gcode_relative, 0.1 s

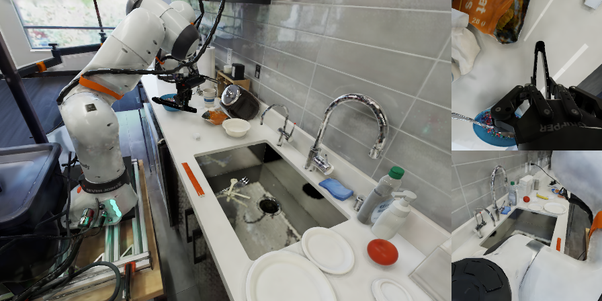R 362 557 264, 2 2 -100, -78 -62 -3, 33. Camera 132 -616 787, 32 76 -57, 93 -36 5

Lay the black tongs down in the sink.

G91 G1 X0.1 Y0.1 Z-0.3 A0.1 B-0.1 C0.0 S0.0
